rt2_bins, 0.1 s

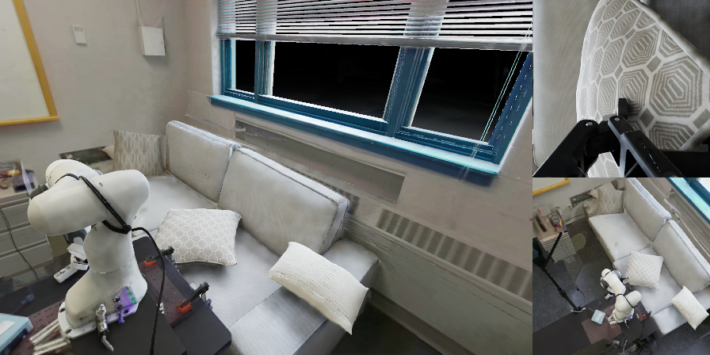R 243 411 99, 92 -33 -21, -20 7 -98, 57. Camera -98 -675 1058, 65 62 -44, 71 -70 5

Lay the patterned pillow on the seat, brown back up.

0 127 128 130 127 128 128 205
